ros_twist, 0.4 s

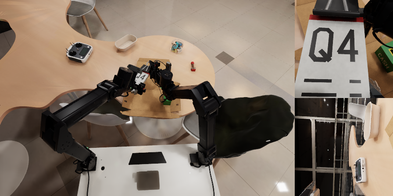R 515 -39 188, 91 41 -1, -2 0 -100, 42. L 372 46 195, 63 -38 -68, -51 -86 0, 70. Camera -145 12 875, 53 -3 -85, -5 -100 1

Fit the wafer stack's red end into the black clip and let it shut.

right_twist: {linear: {x: -0.050, y: 0.032, z: 0.003}, angular: {x: 0.00, y: 0.00, z: 0.00}}
right_gripper: {position: 0.032}
left_twist: {linear: {x: 0.000, y: 0.000, z: 0.000}, angular: {x: 0.00, y: 0.00, z: 0.00}}
left_gripper: {position: 0.059}
